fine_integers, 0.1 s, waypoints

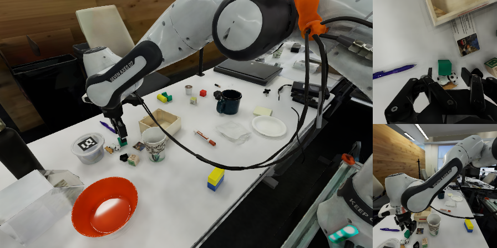R 706 274 47, -1 0 -100, -100 8 1, 63. Camera 86 433 572, 61 -49 -63, -64 -77 -1
70590,27381,4652,21243,-23071,-38,6344

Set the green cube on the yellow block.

71275,27382,1772,21263,-23104,-29,6407
